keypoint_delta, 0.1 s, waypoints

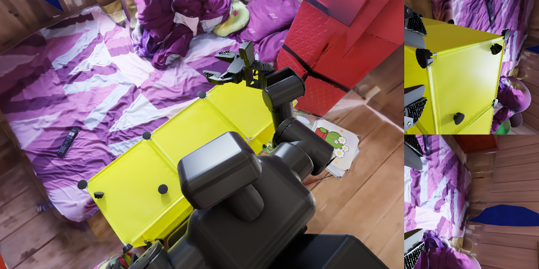R 22 746 625, -82 29 50, 52 2 85, 82. L -264 912 -85, -16 52 84, 87 -32 37, 55. Camera 963, 0 92 39, 100 0 0

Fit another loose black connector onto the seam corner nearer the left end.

L483488505538490498511456538
